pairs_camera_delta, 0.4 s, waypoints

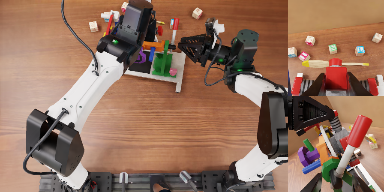R 124 -168 771, -92 -33 20, 37 -62 69, 34. L -5 -239 746, 16 -60 78, 98 16 -8, 24. Camera 886, -1 -30 -95

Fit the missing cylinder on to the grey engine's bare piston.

R: position x=+0 y=+0 z=+0 rotation rx=-0.1 ry=+0.3 rz=-0.3 grip=-1 | L: position x=+0 y=+3 z=+6 rotation rx=-0.2 ry=-0.1 rz=+0.1 grip=-3
